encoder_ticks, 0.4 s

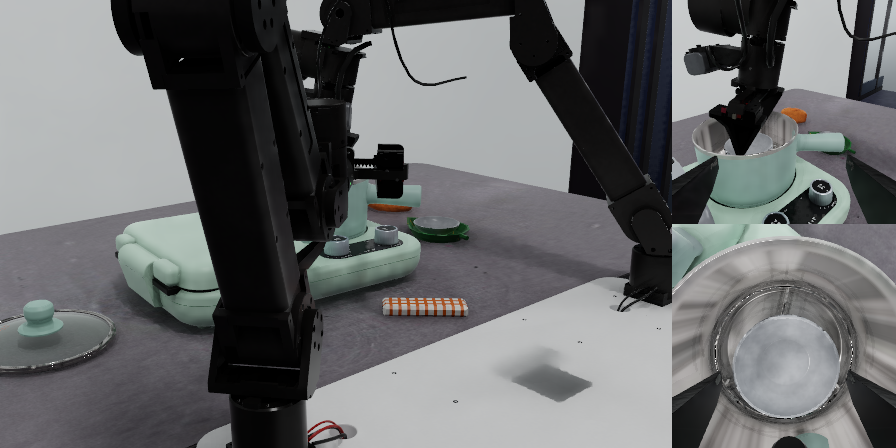R joints 34 124 119 -73 1 0, 389 -51 129, 16 10 -98, 55 -83 1, 88. L joints -51 68 13 56 -6 2, 235 40 192, 69 -72 -1, -72 -69 0, 88. Camera -440 593 361, 75 -61 -27, -63 -78 0
2434,3457,3404,1212,2059,2047,88,1466,2822,2197,2683,1983,2069,88

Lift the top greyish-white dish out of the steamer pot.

2433,3465,3397,1227,2059,2047,88,1466,2822,2197,2683,1983,2069,88
